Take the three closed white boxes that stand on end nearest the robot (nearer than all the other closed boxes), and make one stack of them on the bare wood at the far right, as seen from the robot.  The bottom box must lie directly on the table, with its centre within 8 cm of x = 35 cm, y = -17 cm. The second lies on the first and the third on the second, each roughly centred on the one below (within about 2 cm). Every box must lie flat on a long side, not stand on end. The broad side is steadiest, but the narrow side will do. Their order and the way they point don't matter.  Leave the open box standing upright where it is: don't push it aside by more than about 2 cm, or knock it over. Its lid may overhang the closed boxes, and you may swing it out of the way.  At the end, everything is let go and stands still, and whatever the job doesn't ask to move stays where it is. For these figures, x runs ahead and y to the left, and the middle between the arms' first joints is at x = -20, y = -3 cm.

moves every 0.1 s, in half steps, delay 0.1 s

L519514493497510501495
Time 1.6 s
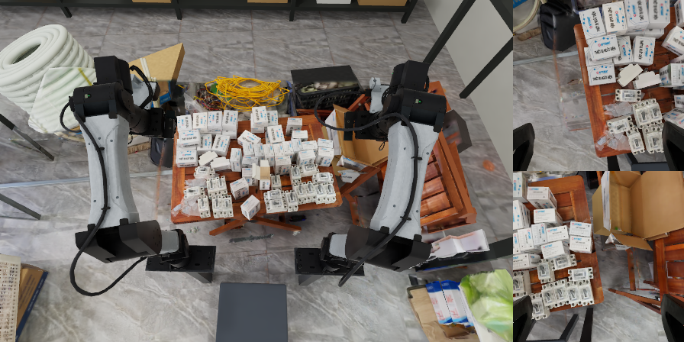C561 R562644357501587549600500497098 L423644358500588548600502498099

L536530486494520501495
L568552473491538503490
L590558466491552506490
L603566461491564506490
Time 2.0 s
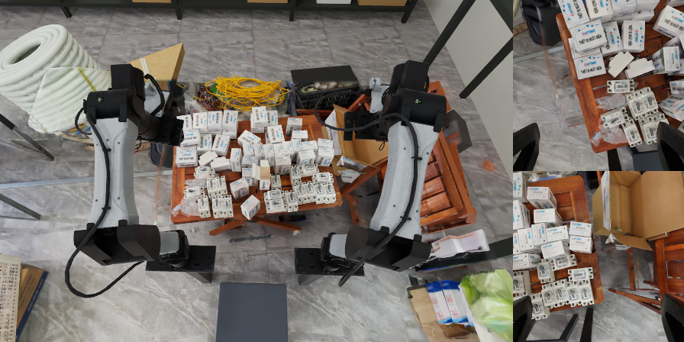C561 R562644357501587549600500497098 L432653355507591541598501481086

L605570462493568507490
L605574462490570508490
L606574460490570508490
L606574460490570508490
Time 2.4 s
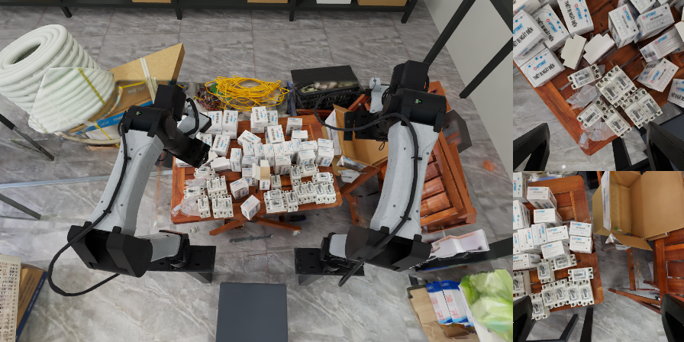C561 R562644357501587549600500497098 L453668349517594528580503441069

L605576462488568507490
L594586464487564506490
L584598465486558507490
L559588477491542503490
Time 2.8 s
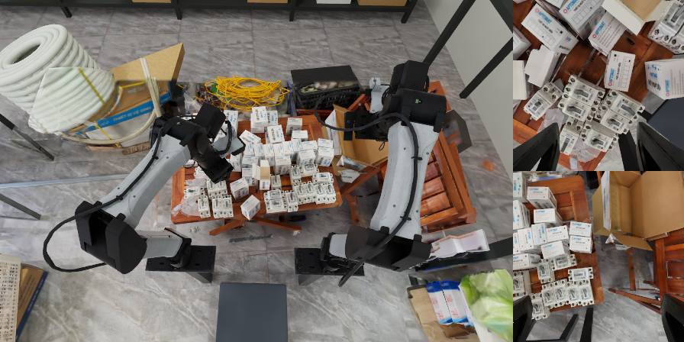C561 R562644357501587549600500497098 L468681345520597516558502419056

L539574492498526499493
L518542498501512496500
L509518494499508497500
L506504494499506497500
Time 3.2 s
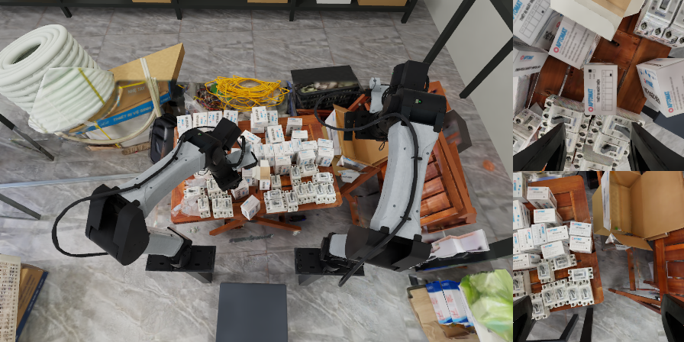C561 R562644357501587549600500497098 L471690344521597514550501414050

L508500496
L508500496
L508500496
L507500497
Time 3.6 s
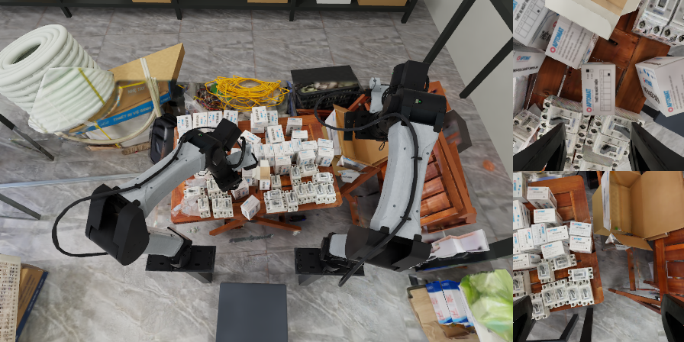C561 R562644357501587549600500497098 L472690344522597514549501413050

L504498498
L503498499
hold
hold
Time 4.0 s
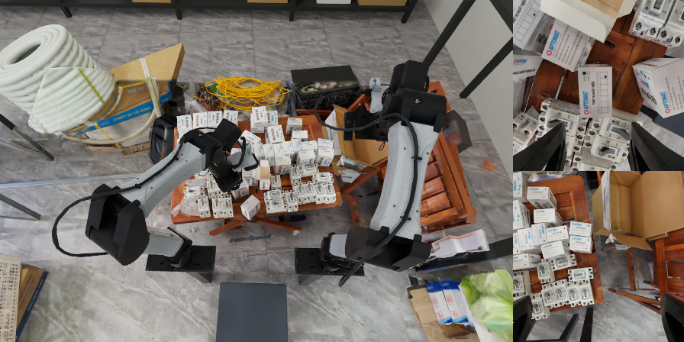C561 R562644357501587549600500497098 L472690344523597513548501413050

hold
L500520500497500501500
L501540498496500502500
L501556498495500504500
L502564501495498504500
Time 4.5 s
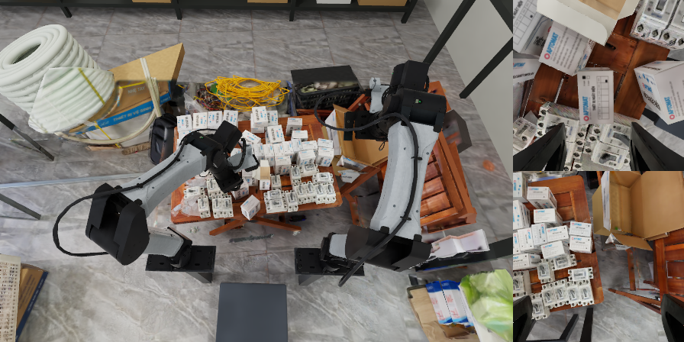C561 R562644357501587549600500497098 L473695345523596514548501412050

L505556503495498504500
L505548503
L505540503
L503538502
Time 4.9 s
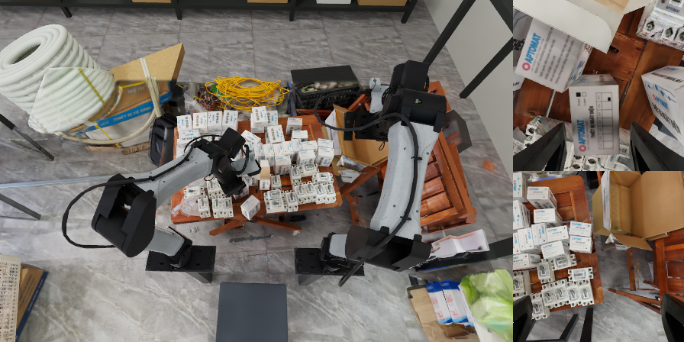C561 R562644357501587549600500497098 L475703346523596513547501412050

L501528503499496502500
L499518504
L499512502
L499510502
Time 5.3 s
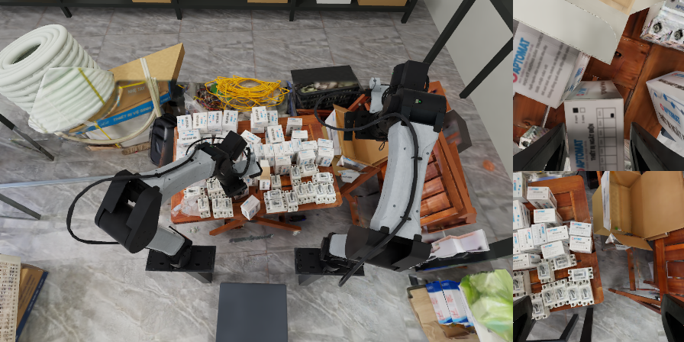C561 R562644357501587549600500497098 L476705346524596514547501412050

L497510501496496502495
L496510499496494502495
L496508499496496502490
L496508499496496502490
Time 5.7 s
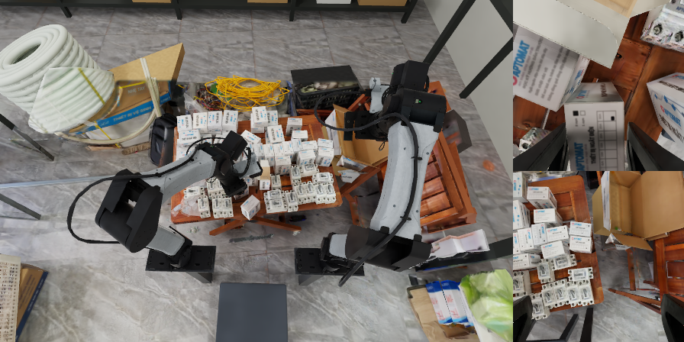C561 R562644357501587549600500497098 L476705346524596513547501412039

L496506502499496502490
L497504501499496502490
L497502501500498500490
L497502501500498500490
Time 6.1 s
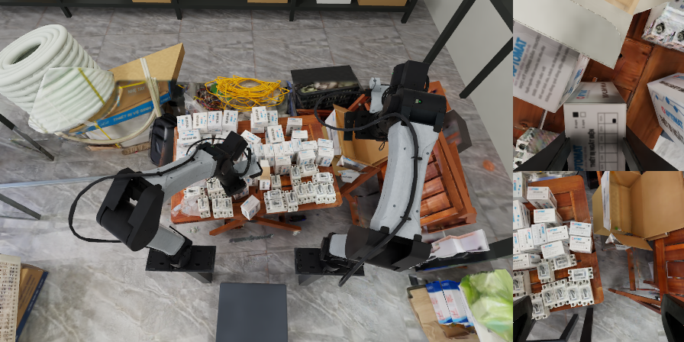C561 R562644357501587549600500497098 L476706346523596513548500412031

L497502501499500502490
L498502499499500502495
L498502499500500500495
L498502499500500500495
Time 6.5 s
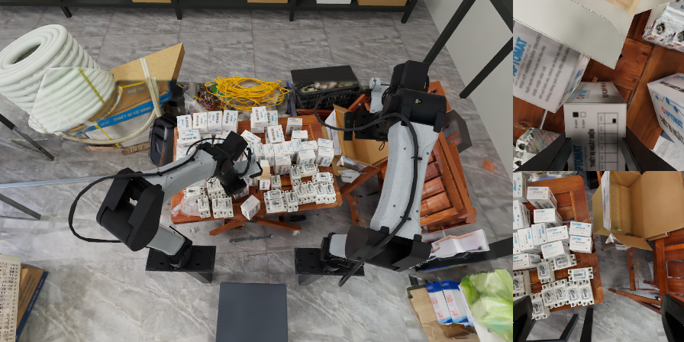C561 R562644357501587549600500497098 L476706346523596513548500412031

L498502499499500502505
L502484501502500501500
L503468502503500499500
L503452502
L506436506507500497500
L513418516512500493500
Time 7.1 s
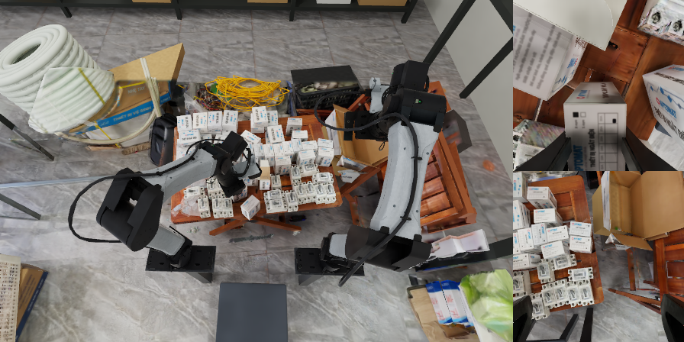C561 R562644357501587549600500497098 L474705343520598508549497413031

L518404524516500491500
L517400526516500491500
L514402522516500491500
R493504510500498500495 L516386523516500491500
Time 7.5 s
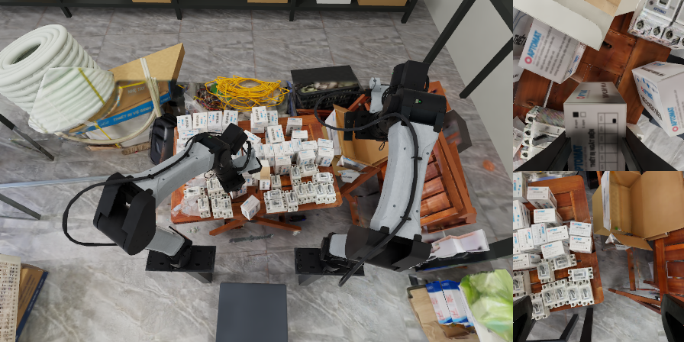C561 R562644357501587549600500497098 L475694344521597509549497413031

R488506521497496501495 L516368523518500491500
R482512538494496501490 L522340532522502488500
R473512554496494499490 L524324533524504490500
R468506570498496499490 L538358540531514497500
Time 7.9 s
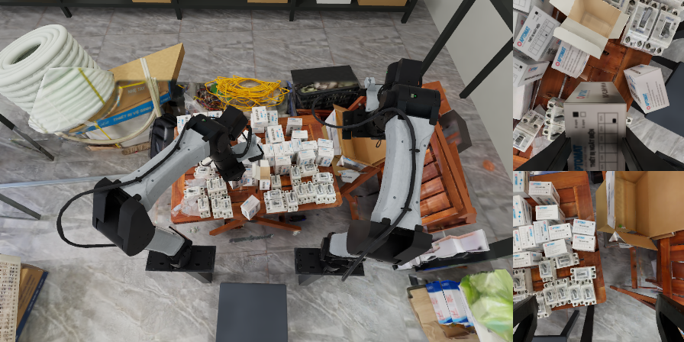C561 R559648361498590544600502501086 L476673346523597512549499413031

R465502580501498498492 L553408547536522507500
R467502586501498498500 L556460559544528517500
R465506588498500499500 L554482574553530521500
R466504590501500498500 L556484586563530521500
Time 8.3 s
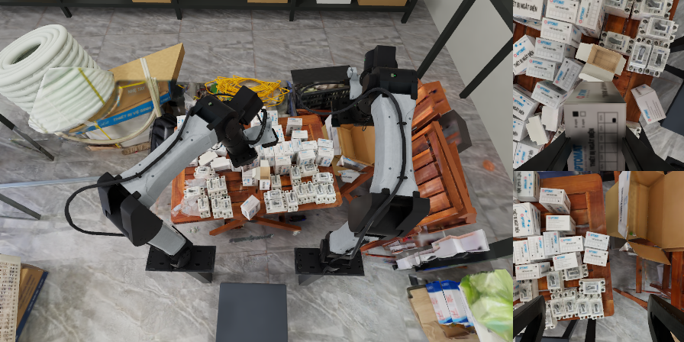C561 R553651374496591540600502505078 L488665354523593527536517408031

R463506591501500498500 L555486583565530522500
R458506588500498500500 L555498573567528526500
R452506586498498499500 L553512562565526529500
R435508558497498498500 L552520549565522532500
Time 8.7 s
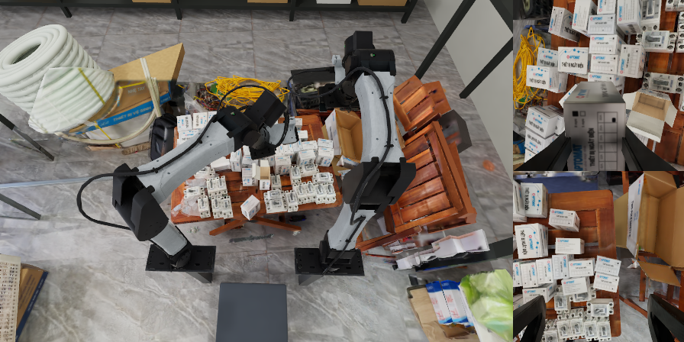C561 R546655388494593537600503508078 L502665367526580554521550416031

R421506536497498498500 L553520543567518533500
R413500500496500499500 L549522528570514532500
R416496482497502498500 L545524518573508532500
R429504462492506497500 L537526503571500531500
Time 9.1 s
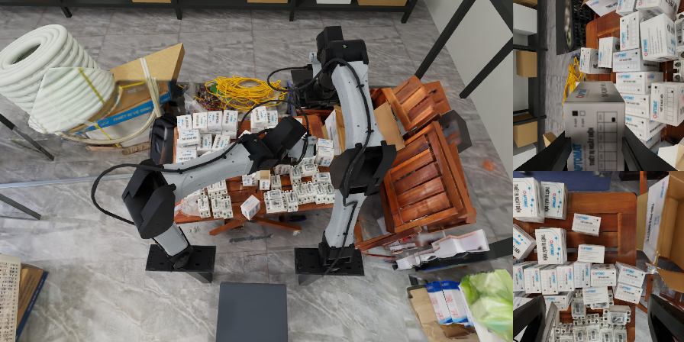C561 R531658390493595531599503513078 L517670371530557576508578438031

R442512454488508497500 L531524494570494532500
R466520446483510496500 L513500494564486523500
R484520441482512495500 L497474501559480516500
R496510449486510496500 L483466508540480515500
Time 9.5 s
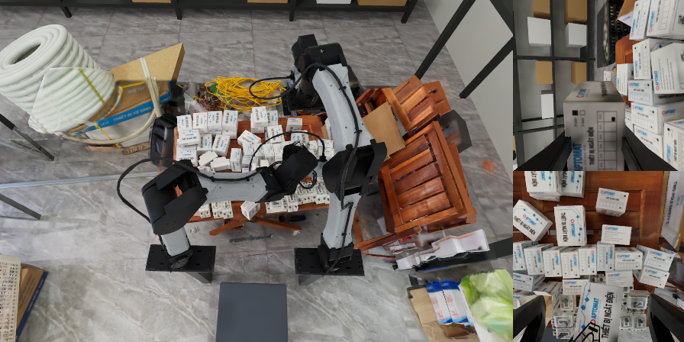C561 R523663382495598520599503511078 L526673369529527592506595470031

R498498456492508497500 L477474506522482517500
R500486471500506500500 L479484506510486514500
R501480481 L488482504508490506500
R499480487504502501500 L492484502506494502500
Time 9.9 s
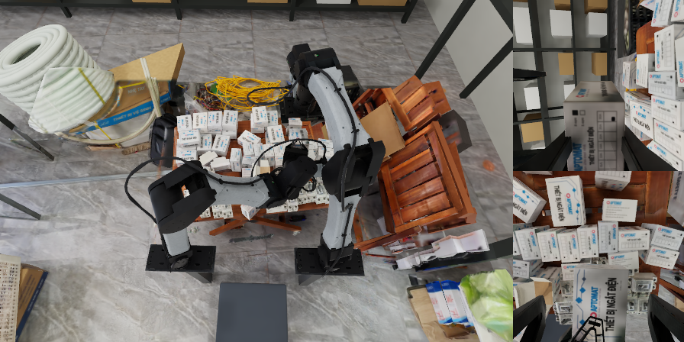C561 R523665378497599514600502508078 L524671369523522595501597477031

R501482488 L494484501504496501500
R499480490506502499500 L497486501
R498482492506502499500 L497488501
R500488493 L500488500
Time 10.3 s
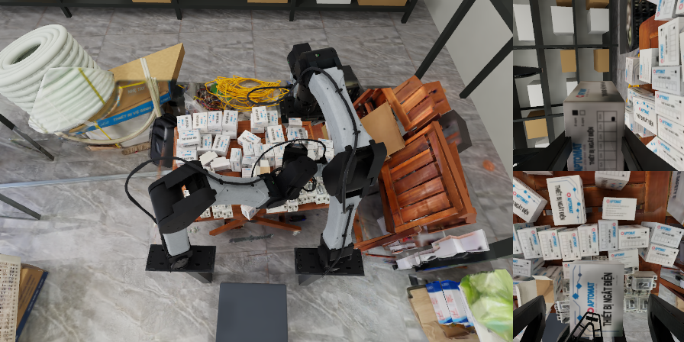C561 R523663377497599516600502507078 L523671370521521596500598479031

R504496498 L500490500
R504502501 L502490501
R502504501 L502490501
L502490501
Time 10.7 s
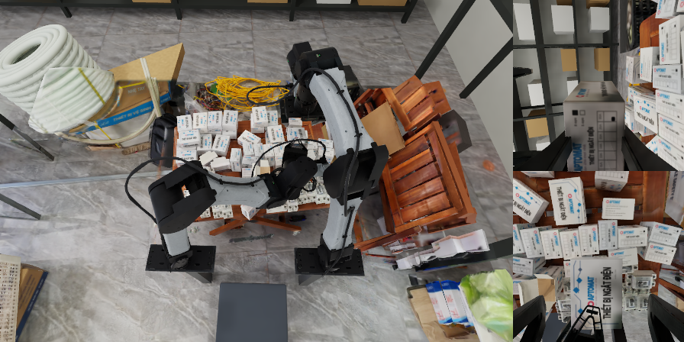C561 R523662376497599517600502507078 L523670370521521596500598479031

L502490501
L502492501
L503492499
L503492499
L502492501
L502492501
L502492501
L502492501
L503492499
L502494501
L502496501
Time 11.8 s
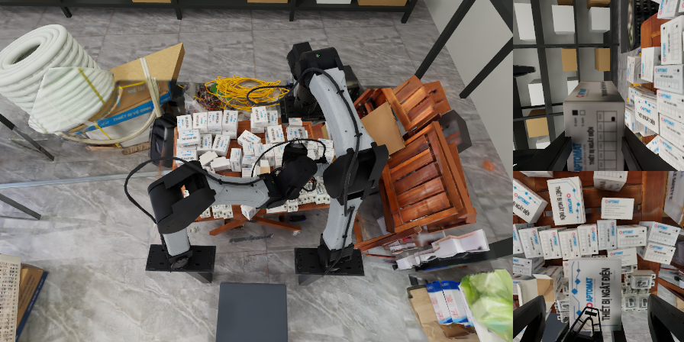C561 R523662376497599517600501507078 L523670370521520596501598479031

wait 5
R501520496497500501495
R502536494496500499495
R501544496497498501494
R499536497
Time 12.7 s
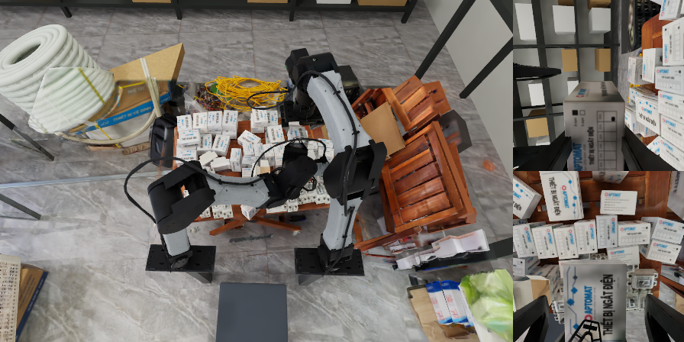C561 R523671376499599511600500507071 L523670370521520596501598479031

R500528500507498504500
R499520502508498503500
R497504505509498504495
R497492508509500504495
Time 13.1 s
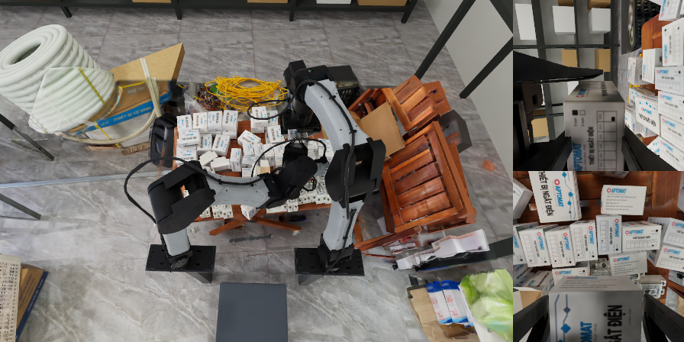C561 R523678376499599512600500507067 L523670370521520596501598479031

R498484506509500504490
R498482503509498504490
R499482502509498504490
R499480502508498503490
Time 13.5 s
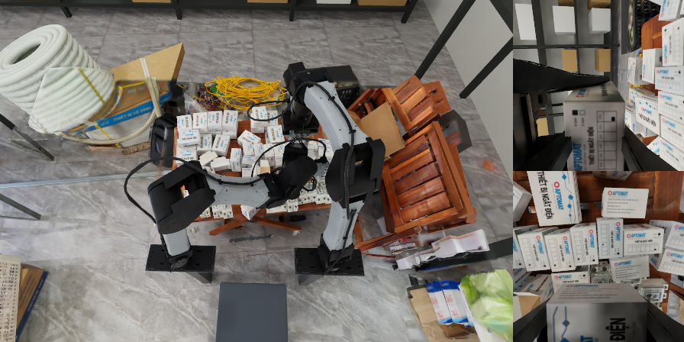C561 R523678377499599513600501507054 L523670370521520596501598479031

R499480502508498503490 L500500500500498500518
R496480502507498504490 L501500498500500500518
R496480502507500504495 L498502499500500500511
R496484502505500503495 L497508498
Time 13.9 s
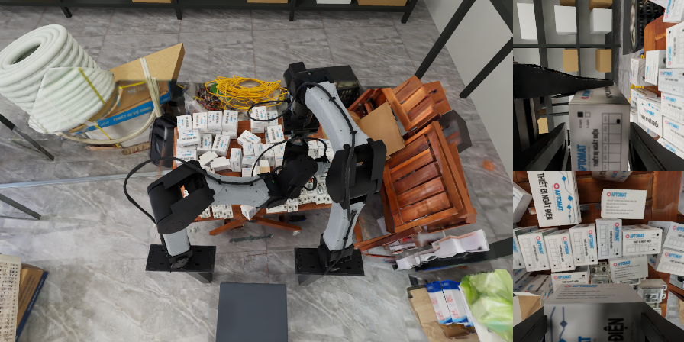C561 R523677377499599515600501507051 L524668370521519596503598480048

R498490503503500502495 L498512499
R498494503503500502505 L497512498
R496500531 L493504474
R495506554 L490496447498502503500
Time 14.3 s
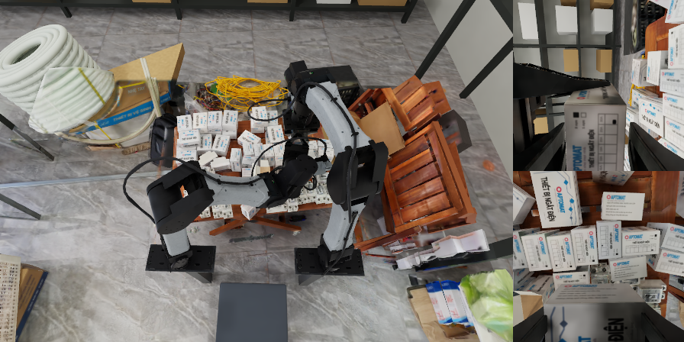C561 R523676377498599517600501507051 L524668369522519596503598480048

R510516582504502501500 L463484480484502506500
R527538593501502498500 L435480526473498508500
R562546609508506498500 L426492561458502508500
R585544622517506499500 L439494570449508504500
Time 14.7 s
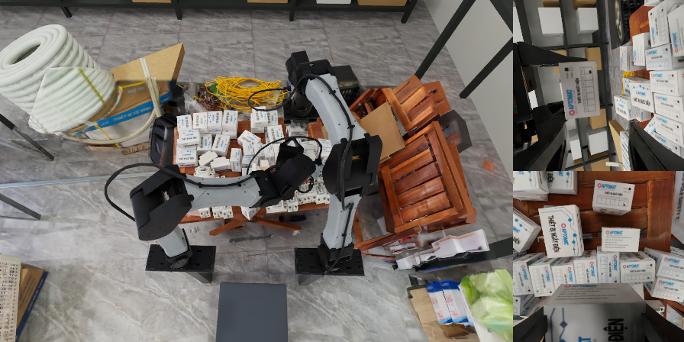C561 R525676392497597524600502505051 L514667369518535592492594466048

R596546629522504500500 L449510548441516499500
R595552631523500498500 L455524528434520494500
R572574616516496498500 L453534502431518488495
R550592594508494498500 L453536488430514482495
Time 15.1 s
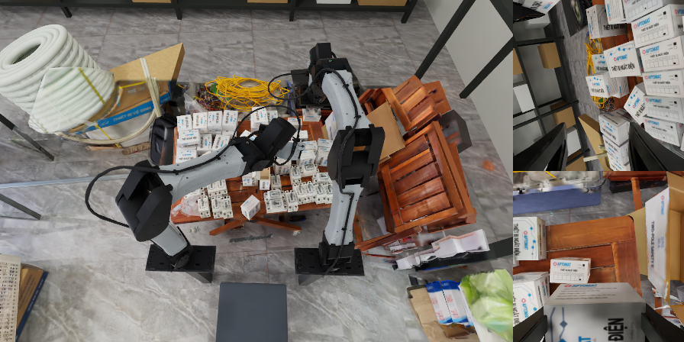C561 R541680414498591542600502501051 L500671377516566574486575436047

R528608569500494500500 L451540472429510477500
R514614555496494499500 L451542465430506472500
R507612541493496500500 L457546452430502468500
R508610534490498501500 L460550444430498465500
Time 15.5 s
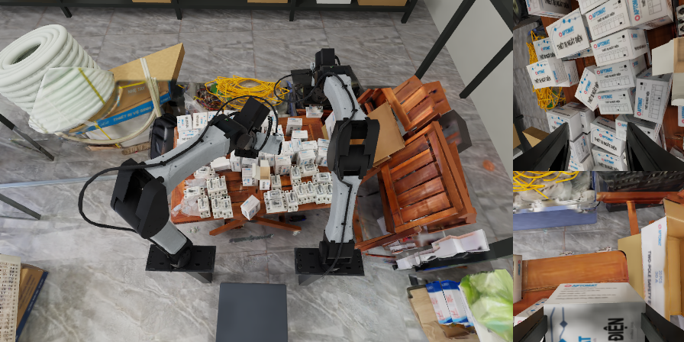C561 R543692426497588547600501504051 L486680373520588544492546412044

R509586518490498501500 L467550437432494462500
R510562507490500501500 L471554432433492460500
R511536505 L485552432439496462500
R511530505 L495548429444498465500
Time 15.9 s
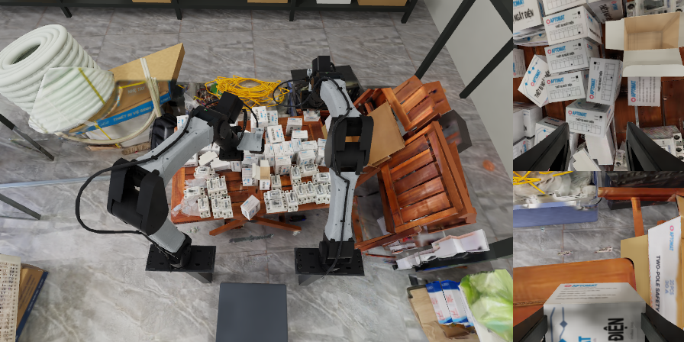C561 R543699427497590544600501505051 L477686366532593518505517402044

R511530505 L507534450460502473500
R511530505 L510528463472504484500
R511528502 L509524475482506491500
R506520502 L504526479484504494500
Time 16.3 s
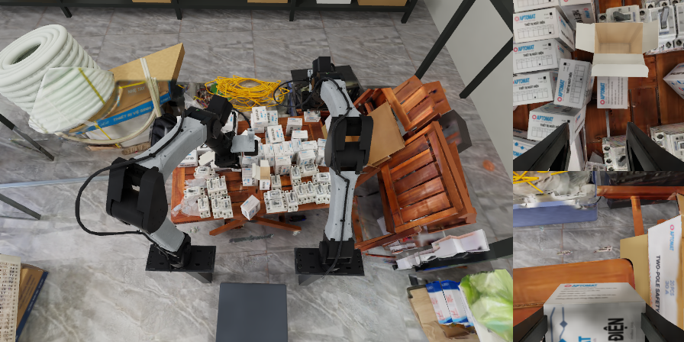C561 R544702427497590543600502504051 L478687362542590509507506400044

R502508501 L501528481485504497500
L499528483485504497500
L497522486488504499500
L498512492494502498500
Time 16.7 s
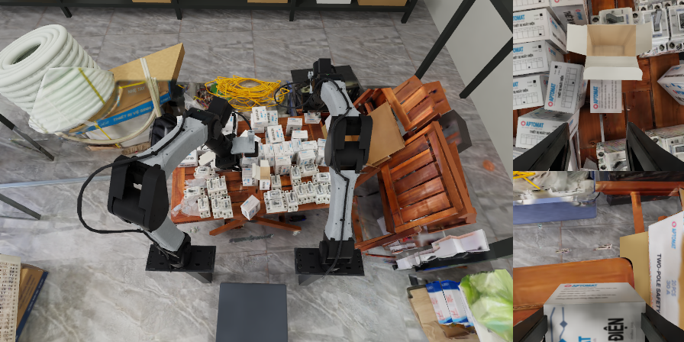C561 R544703428497591542600502504051 L478690360543590504506501400044

L501504496
hold
hold
hold
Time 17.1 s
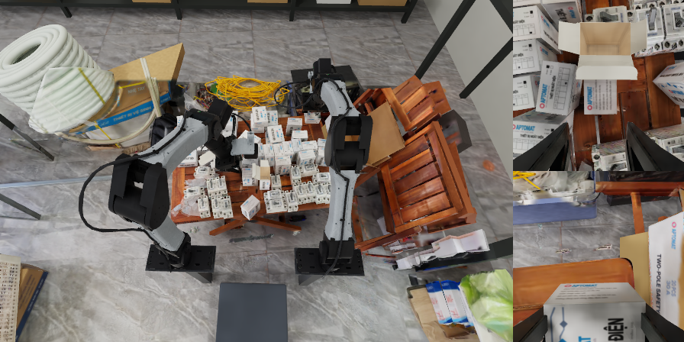C561 R544703428497591542600502504051 L479691359544590502505500400044

R500522500497500501500 L501520496498500496500
R500544500493500500500 L502540489496500492500
R498564499488500499500 L508552488496500488500
R499576497486500500500 L517552492498500482500
R499562497491500499500 L523542498499500483500
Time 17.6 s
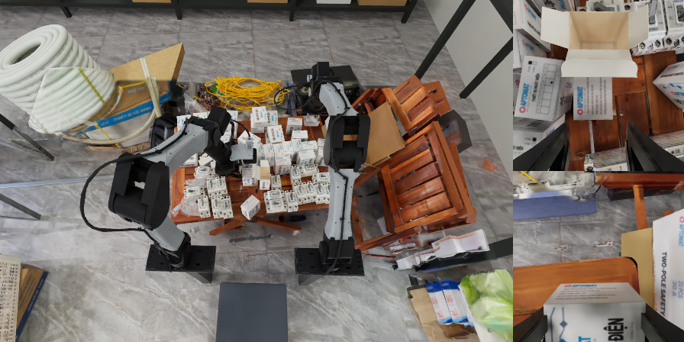C561 R544712427497593537600502504051 L479699358548588501505498400044

R499542497 L524532499501500484500
R500540493 L525522502501500488500
R500550486491500499500 L526520501498500492500
R501548481491500499500 L526520501
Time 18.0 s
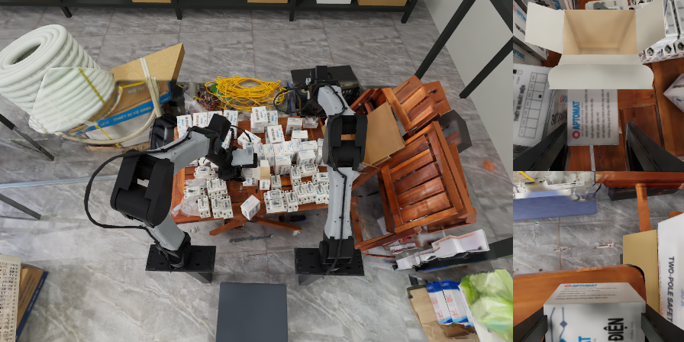C561 R544714430496592540600502504051 L482704359554584502505499400044

R501542484491500499500 L523520498
R501542481489500498514 L520514499
R499534483491500499509 L516506501501498498500
R500518486494500498500 L513502502
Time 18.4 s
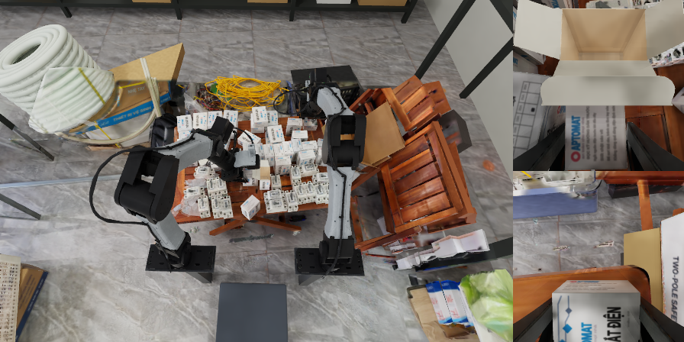C561 R544716429496592539600502504061 L484707359555584502505499400044

R502508487 L512502501
R502492487 L510500499500498500495
R501478488 L509498501500498500495
R501464496 L509498501500500500490
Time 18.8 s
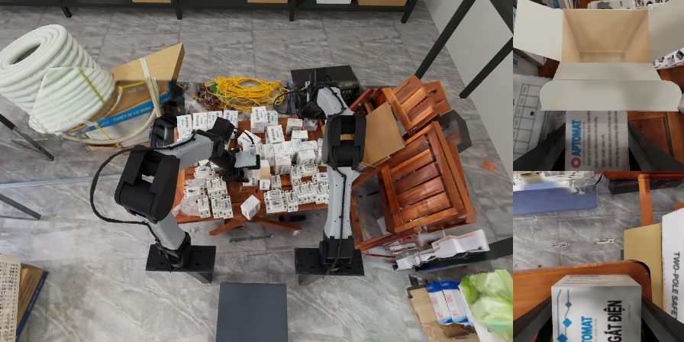C561 R544715428496593536600502504060 L484707359555584502505499400040

R501456498 L509498501500500500490
R501454496503500499500 L492494504503498499490
R500452493 L474488507503496499490
R501440488 L461484505503496499490
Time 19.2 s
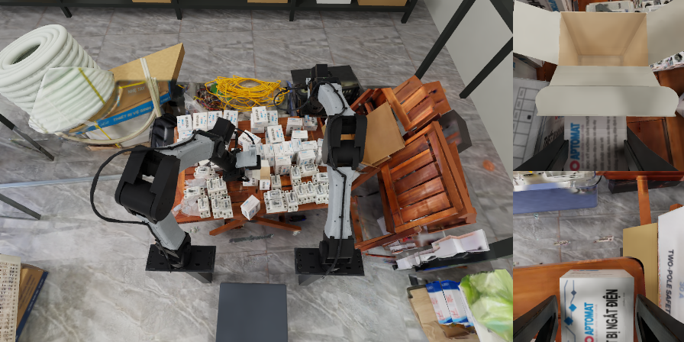C561 R544712427496594534600502504060 L483707359555583502506498400031

R501422488508500498500 L447478503503498499495
R501400488514500500500 L459462504508502498495
R498384484519500501500 L477446506512506496495
R499382476517500499500 L494430508515508496505
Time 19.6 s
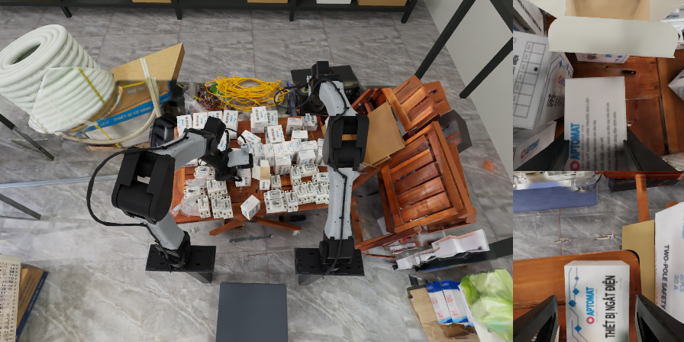C561 R544704427496592538600502504060 L477706357554584500508495400031

R498394467513500499500 L499420516515506496500
R492412458508500498518 L504408527516504494500
R489422452506500499518 L504404527516502494500
R485426444503500499509 L504394527517502492500
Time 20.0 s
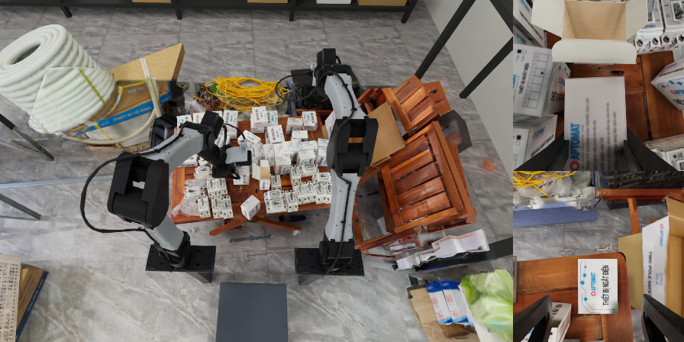C561 R544688423496590544600502504077 L477696357553585499506495400031

R476426443 L503384524519502493500
R465430438498498499500 L518366531528506495500
R460436434 L530352537536510497500
R461440433496500499500 L546386543547516505500
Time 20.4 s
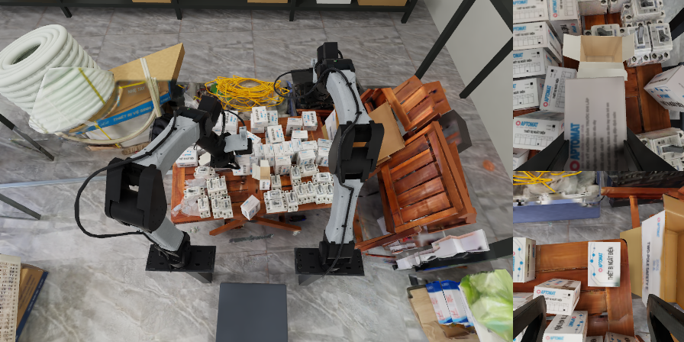C561 R540680416495590543600502507077 L479681360554584503504501400031

R464440432496502499500 L556428542553520514500
R466440432497502498500 L557466548560518521500
R466436436499502497500 L557474562569514522500
R467432437499504497500 L557482562573510520500
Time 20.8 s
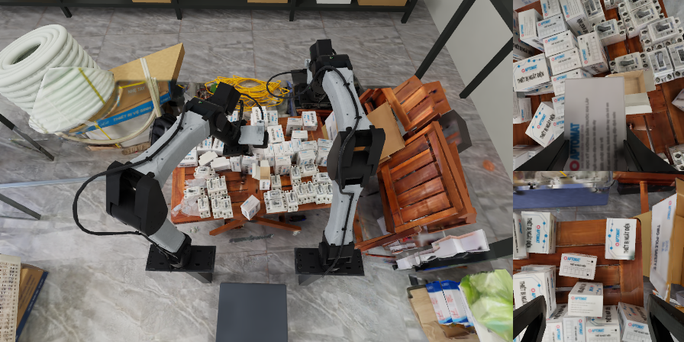C561 R534674406493593537600503509077 L493672367552582521491531405031

R469428438501504498500 L555496551572506522500
R471426442504504498500 L554512534570502521500
R470424441504504498500 L556510528573498517500
R471432435499504497500 L553508514573494510500
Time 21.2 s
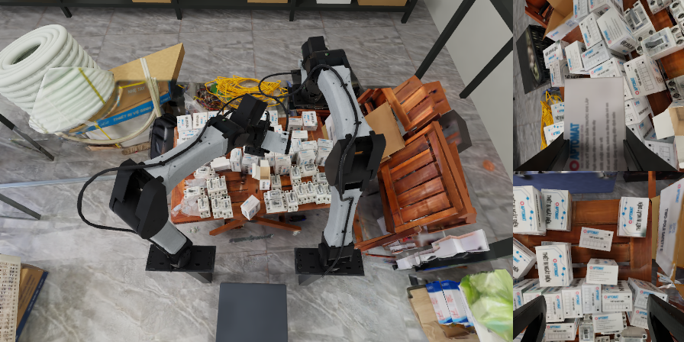C561 R528667396493595532599504510077 L509674373553570548483564425031

R473442432498506496500 L550506505573488506500
R482464430493506496500 L543506490570482499500
R487478429489506495500 L537504484569478493500
R496490435487506494500 L519488493561470488500
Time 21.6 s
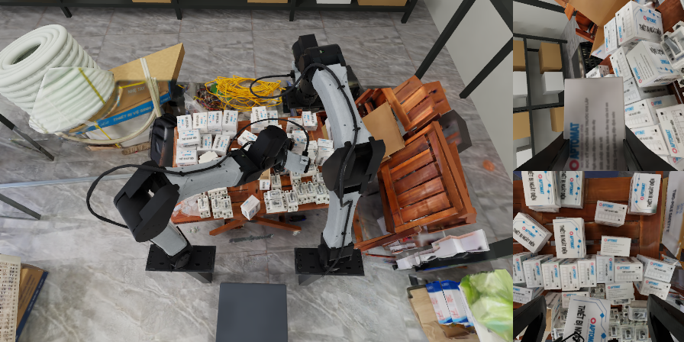C561 R523662385494597523599503511077 L525673368560535572493592461031

R500500440486506496500 L501476506552466487500
R503504449489506495500 L482474517535468495500
R503506452489506495500 L473484518518474502500
R503500463493506496500 L474494517508480506500
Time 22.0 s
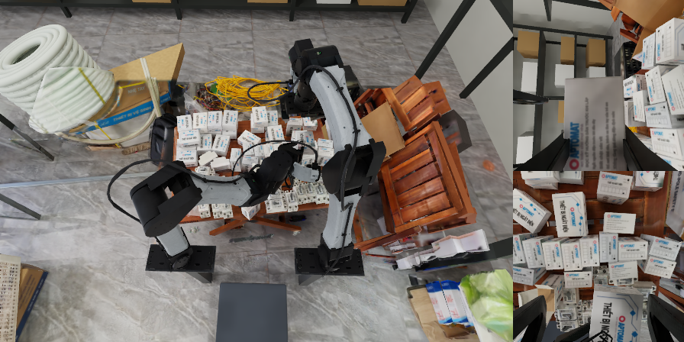C561 R523664380495598517600503509077 L527671368555519581501597476031

R503496471 L481492514508486503500
R504494476 L486492510506488502500
R504494476 L487492508503490502500
R504494476 L488494507503492502500
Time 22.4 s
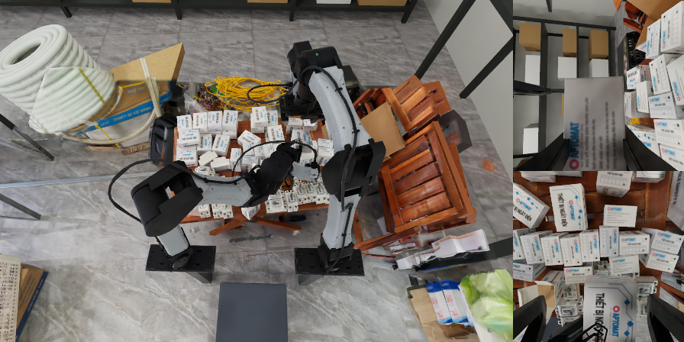C561 R523664379496599516600503508077 L525670369551518584501598478031

R503492478 L494494506
R504492483 L496494502
R504496491 L499496502
R505502496 L500494500
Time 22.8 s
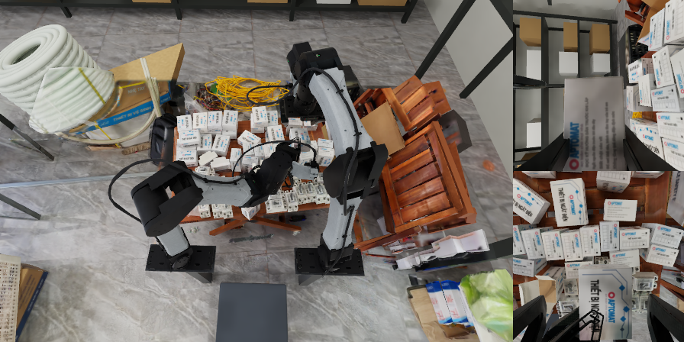C561 R523663377496599517600502507077 L524670369549518585501598479031

L503496499
L503496499
L503496499
L503496499
